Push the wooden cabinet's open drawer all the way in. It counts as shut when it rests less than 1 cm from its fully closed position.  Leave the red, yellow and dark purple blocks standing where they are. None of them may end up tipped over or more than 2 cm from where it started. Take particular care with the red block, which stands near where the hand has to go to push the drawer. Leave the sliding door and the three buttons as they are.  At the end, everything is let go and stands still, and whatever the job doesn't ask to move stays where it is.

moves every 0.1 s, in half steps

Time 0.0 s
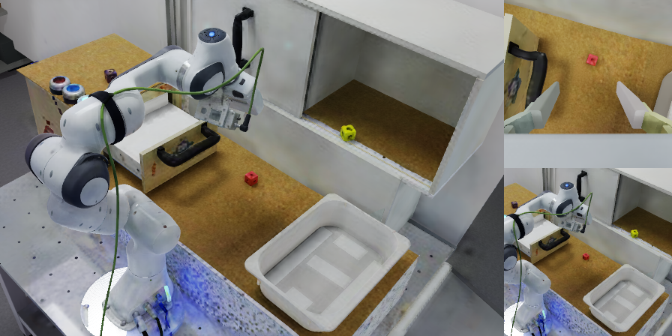C541 R503729564521595525588493452080e413689459

R491528496503498510460
R479556490503496519460
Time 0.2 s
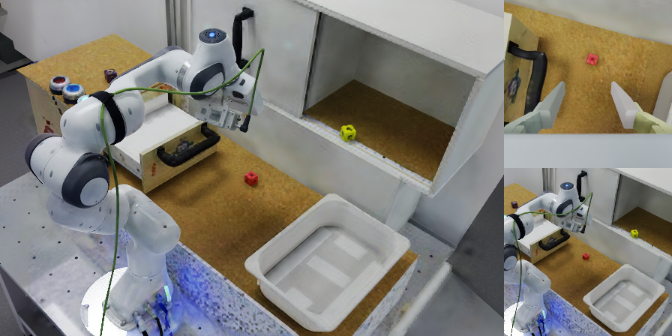C541 R503730563519595524588494452055e413689459

R478560491504496521460
R470570490506494526460
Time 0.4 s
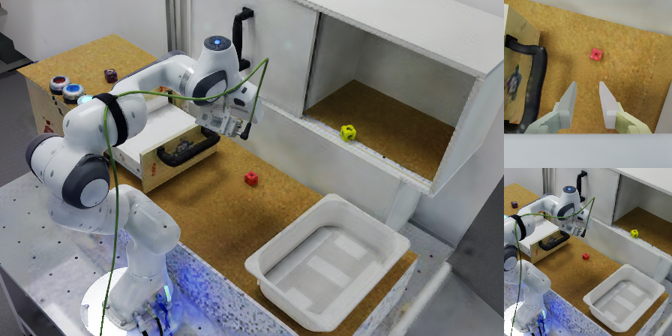C541 R502736562514596524588499452022e413689458

R463574494509492527469
R461574495510492529488
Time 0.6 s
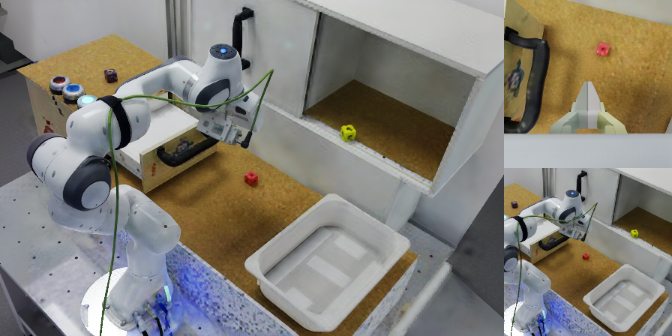C541 R500741561507597525588506453000e414689458

R458578497510490529500
R455580500511492530500
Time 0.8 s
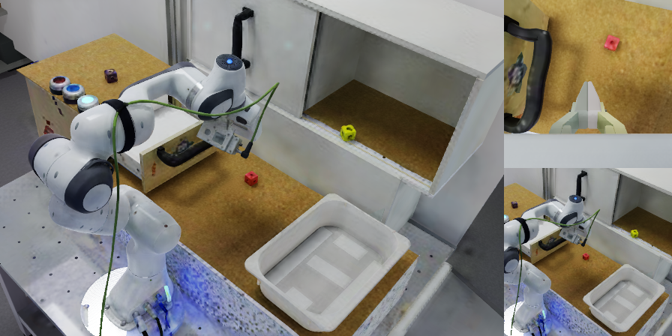C541 R497748560499597526588513454000e415689456

R455576505512492528500
R451576509513492529500
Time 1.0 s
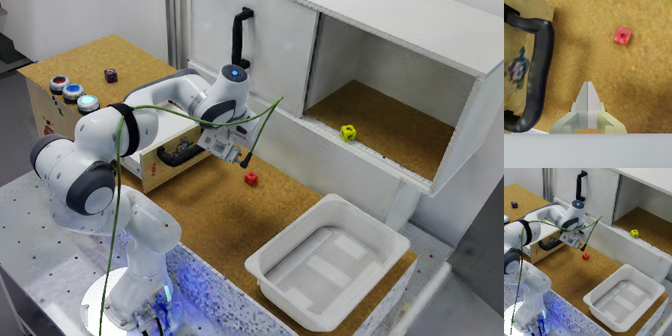C541 R494754560492596528587520456000e416689456

R449576515511492530500
R450572517510492529500
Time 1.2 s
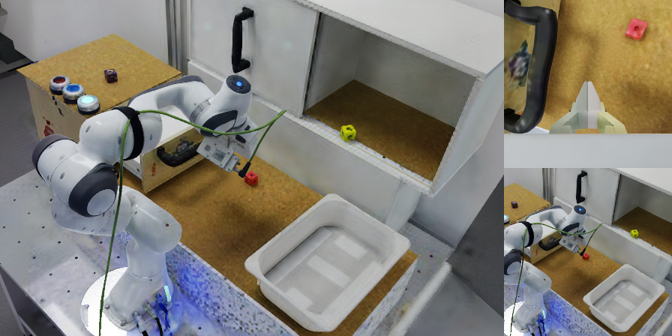C541 R490760560484594529586528458000e418689455

R444566526510492529500
R438560536511492530500
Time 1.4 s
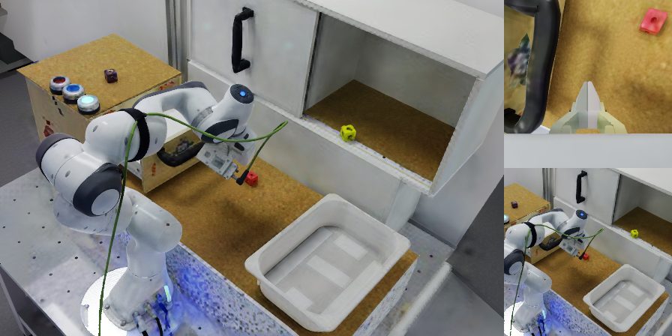C541 R486765561477592530585534460000e420688455

R448544535510494524500
R450528539509496522500
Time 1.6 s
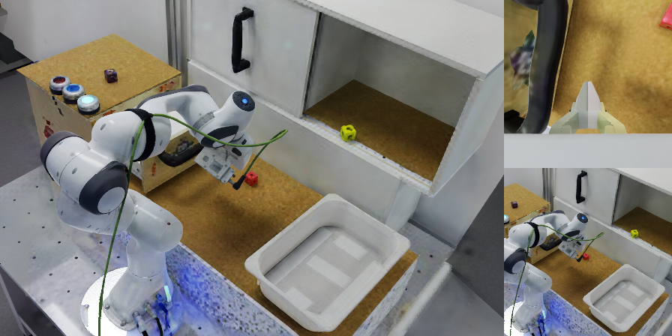C541 R482769563470590531583541461000e423687456

R450516543508496521500
R450506548508496516500
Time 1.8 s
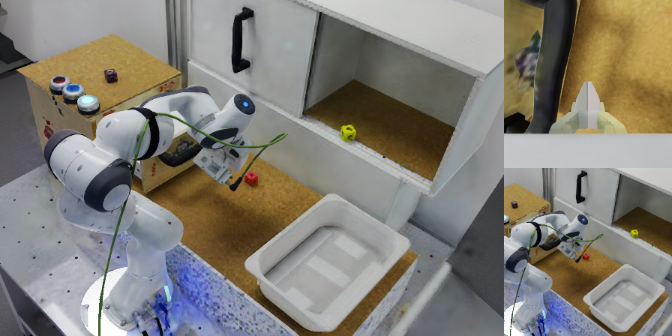C541 R478770566466588532581545462000e425686456

R451502550505496511500
R442500559505498504500
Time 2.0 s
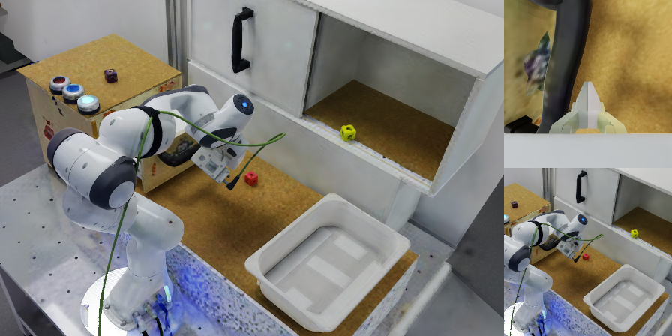C541 R475771569463587532580547464000e427685457

R433498566
R443496556
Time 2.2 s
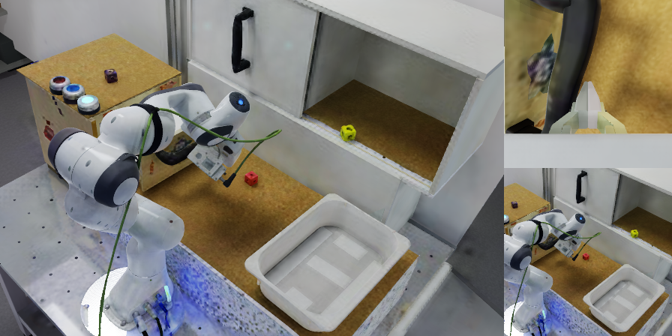C541 R471771572463587532581547465000e428685458

R434494560
R430494565
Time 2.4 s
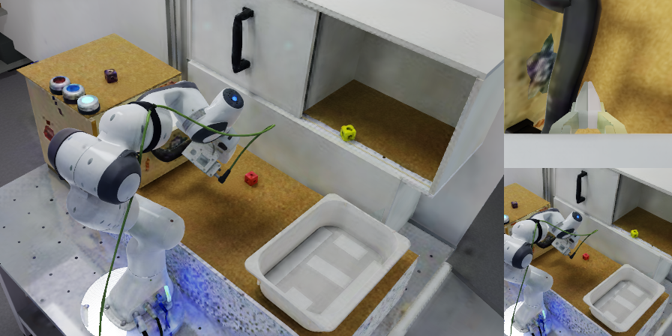C541 R468771576463587532581547465000e428684458

R422494571
R436494560
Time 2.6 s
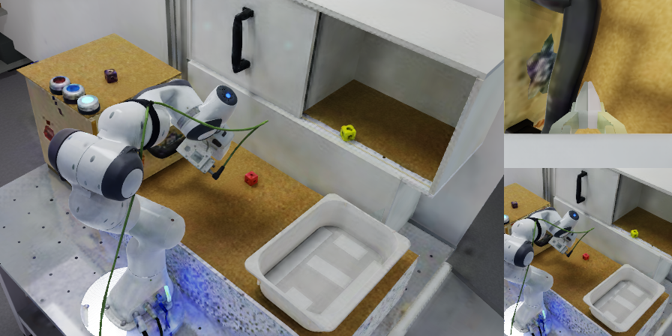C541 R463771580463587532581547465000e429684459

R433494561
R432492564
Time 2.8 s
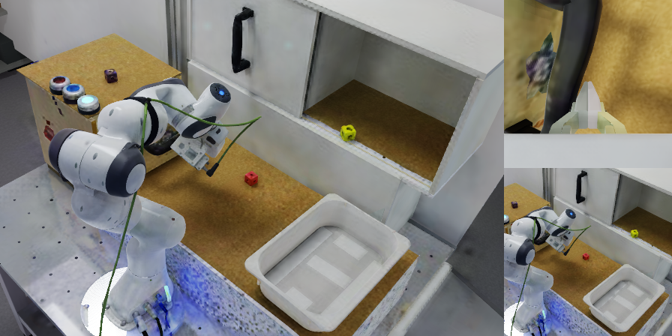C541 R460771582464587532581547465000e429684460

R423490573
R437490561
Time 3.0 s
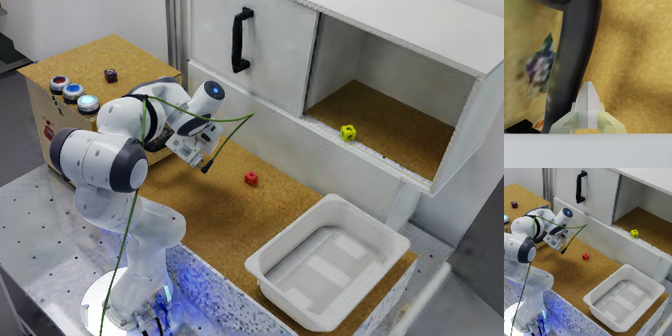C541 R454772587464587533581547465000e430683462

R433490566
R432488569
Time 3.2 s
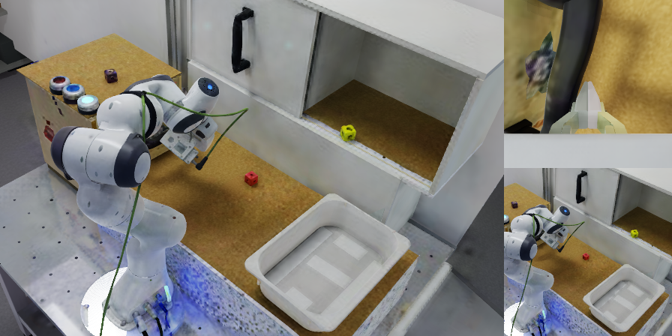C541 R450772590464587532581547465000e431682464

R429488572500504504500
R437488566
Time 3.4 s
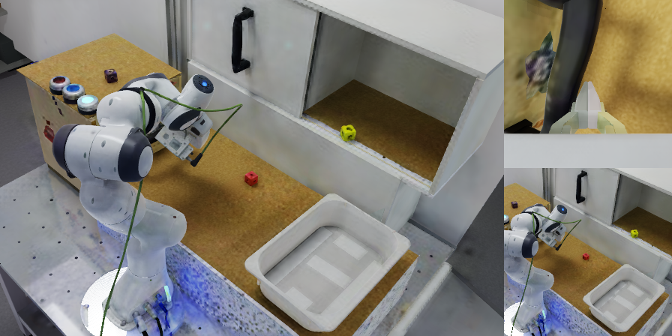C541 R447772593464587532581547465000e432681465

R441488561
R449488553503504505500
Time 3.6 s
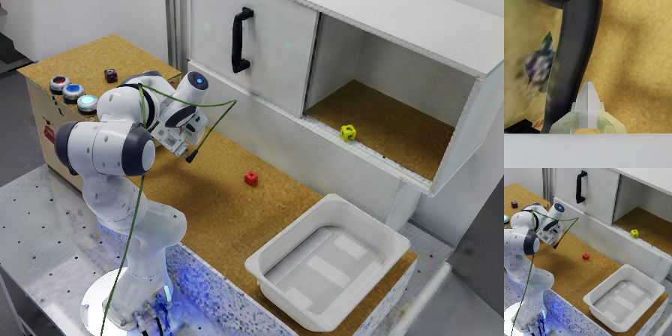C541 R442772597464588532581546465000e433680468

R455488548503504505500
R461488542502504504500
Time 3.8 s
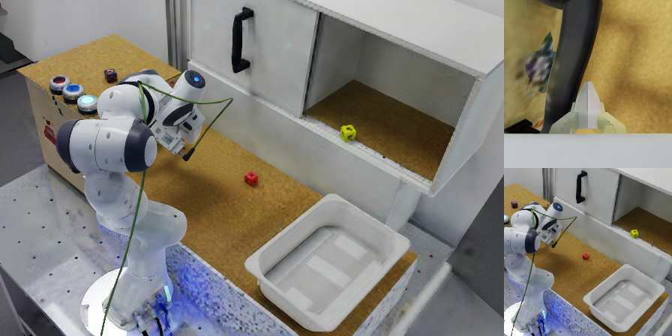C541 R440772599464587532581547465000e433680470

R467488537
R472488532
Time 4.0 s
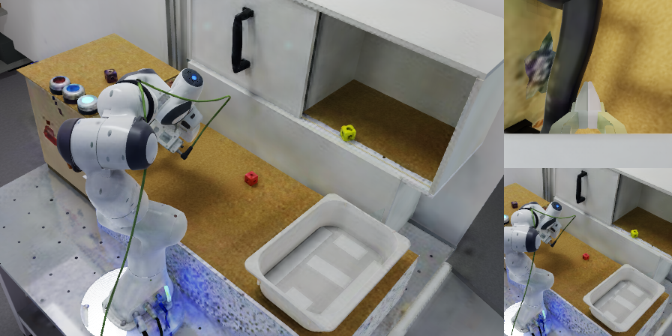C541 R438772601464588532581546465000e433679471

R473488532503504505500
R473488532503504505500
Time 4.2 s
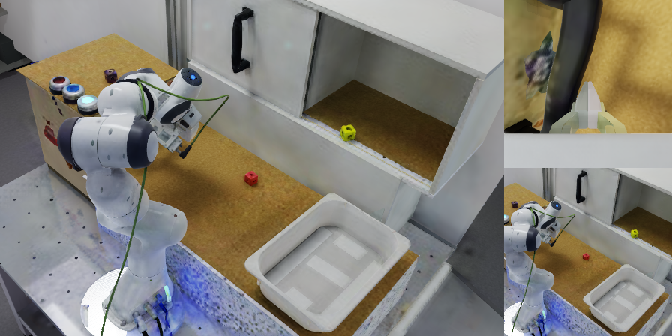C541 R437772602464588532581547465000e433679472

R472488532503504505500
R472488532
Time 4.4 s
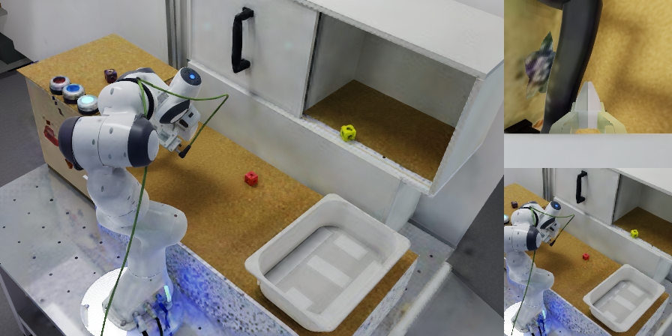C541 R437772603463587532581547465000e434679473

R474488529
R479488524
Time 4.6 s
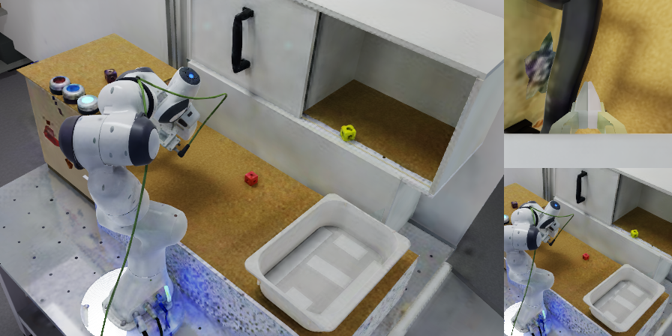C541 R436772603463587532581547465000e434679473

R484488522
R485488519502504504500
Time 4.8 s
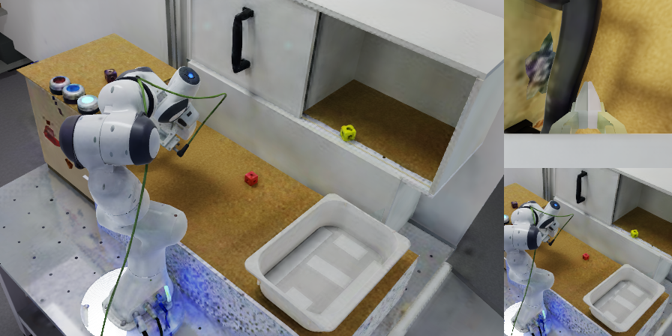C541 R435772604463587532581547465000e434679474

R489488517
R491490513
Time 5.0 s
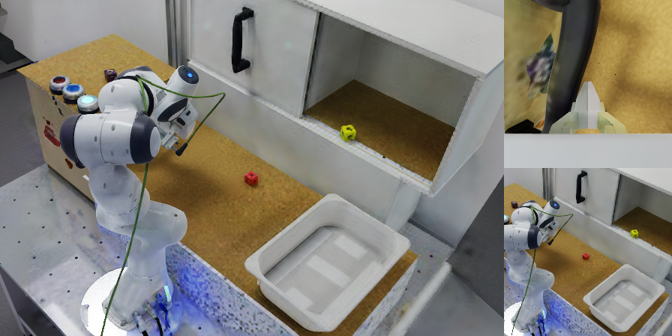C541 R434771605463587533580548464000e434679475

R495492507
R499496503
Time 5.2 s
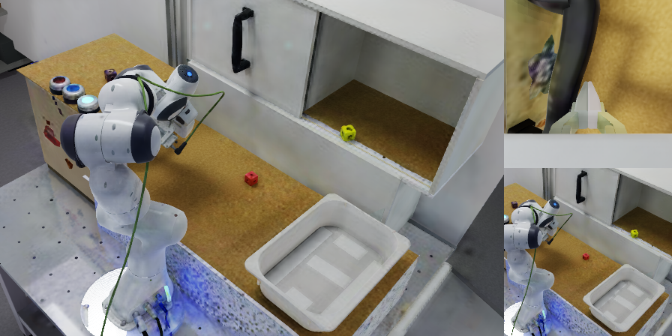C541 R434770606462587533580548464000e434678475

hold
hold
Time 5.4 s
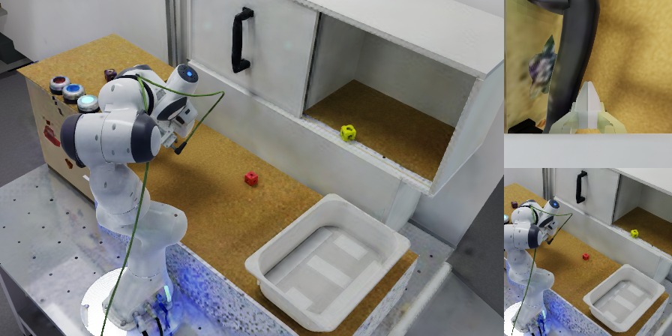C541 R434770606462586533580549464000e434678475

R528474475
R555448449
R578412429500500500540
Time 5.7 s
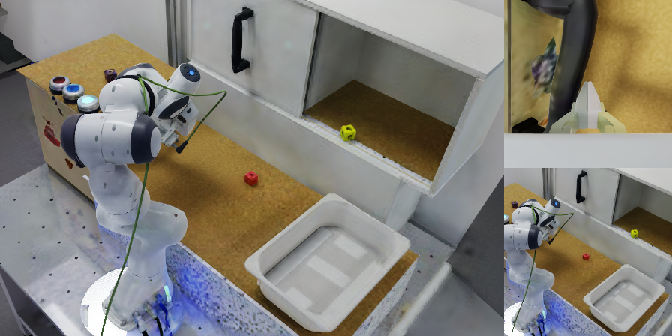C541 R436767606461586533579550464006e434679473

R594388407499500498540
R574412417500498496540
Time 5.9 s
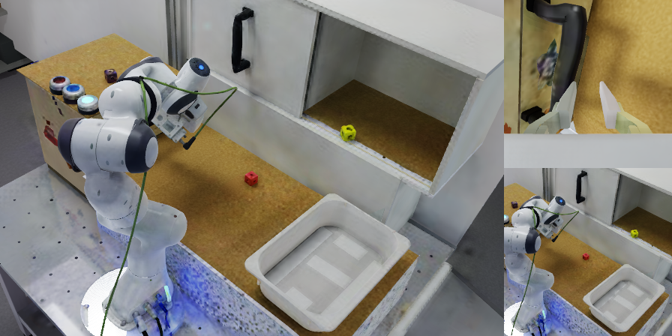C541 R441761603460585533578551464033e434680470

R545448434499498494540
R521488453498498492533
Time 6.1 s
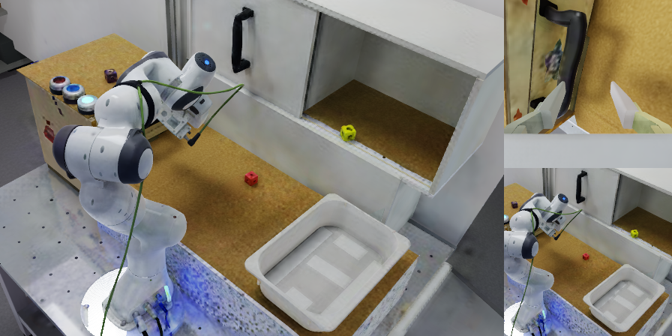C541 R445752599460584536578552465069e432682464

R511512465494498492517
R513522469492498493500
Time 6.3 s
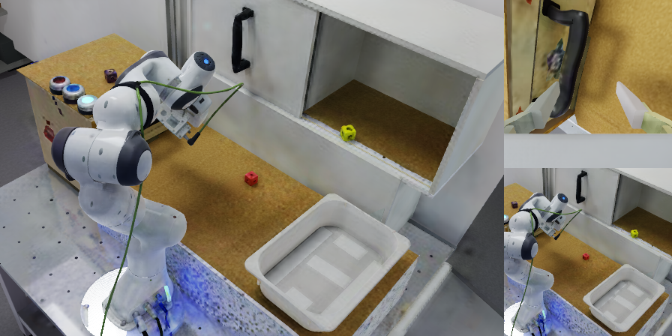C541 R445752598461585536578551465079e431682463

R513524469492498493500
R513518473495500496500
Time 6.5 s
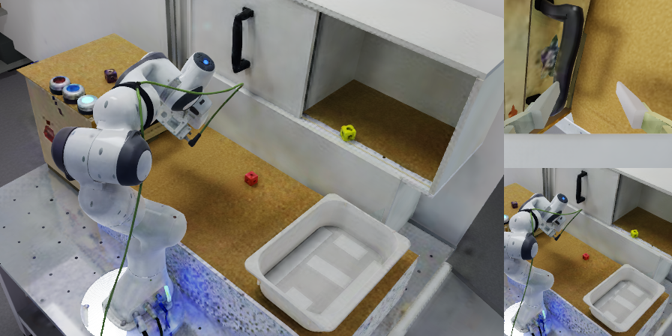C541 R446754597461586534579549465079e431682463

R510508479
R506500486
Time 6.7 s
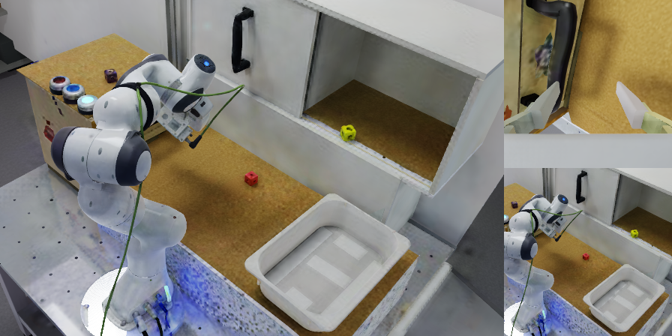C541 R447755596462586533579549464079e431682463

R502494490
R497492495
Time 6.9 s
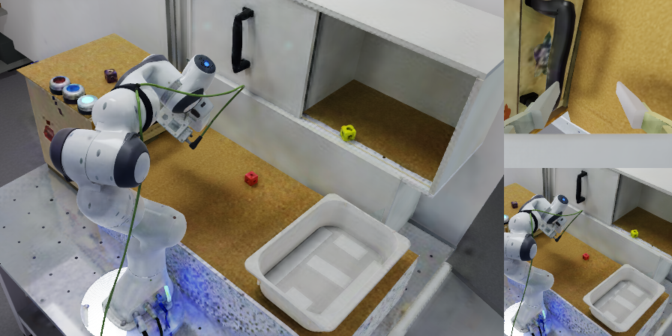C541 R447755595462586533579549464079e430682462

R496496497
hold
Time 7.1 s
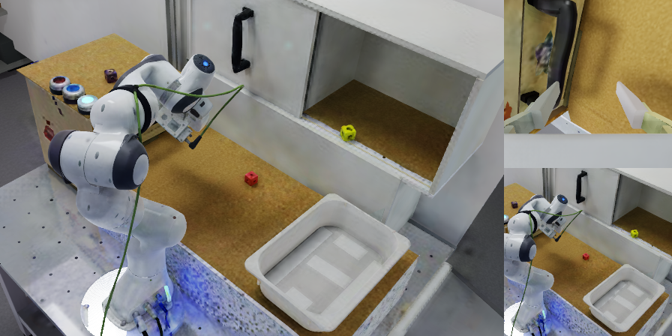C541 R446754594463586534580548464079e430683461

hold
R502502504
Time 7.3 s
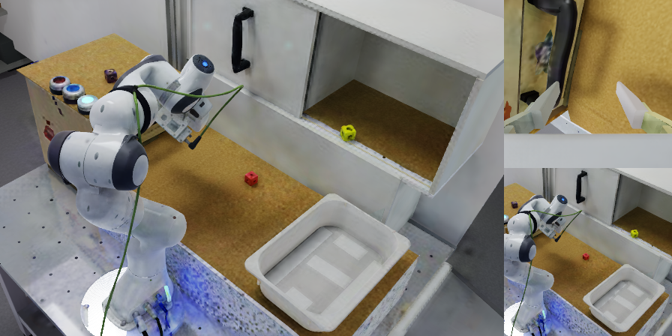C541 R446755594463586534580548464079e430683461

R502502504
R503500505
R500500504
R500500504
R500500504
R500500504
R500500504
R500500504
R500500504
R500500504
R500500504
R500500504
R500500504
R500500504
R500500504
R500498504
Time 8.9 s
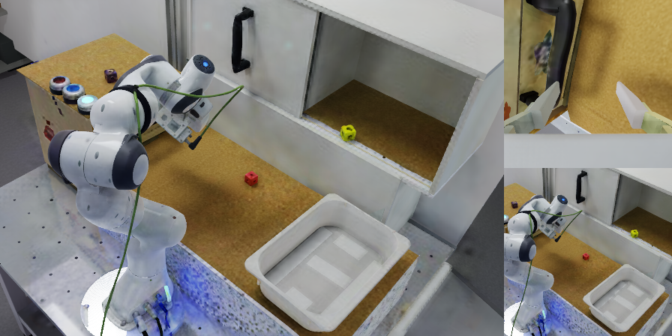C541 R446755594463587533580548464079e430683461

done
